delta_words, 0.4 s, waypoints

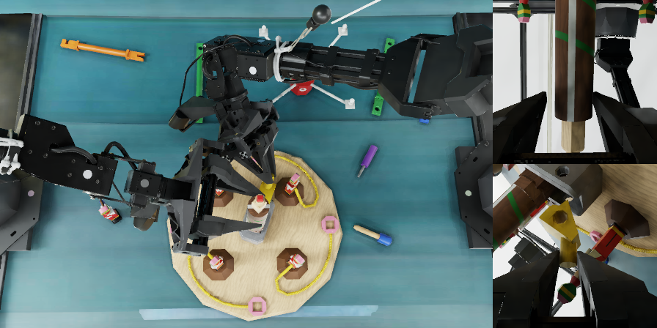R 39 685 183, 36 58 -73, 36 64 68, 13. L 12 593 107, 90 41 -12, 11 3 99, 36. Camera 775, 1 96 28, 100 -1 0

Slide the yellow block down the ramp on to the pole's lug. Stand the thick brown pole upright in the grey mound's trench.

R left 3 down 10 near 6 tipaway 0 close 13 L close 1
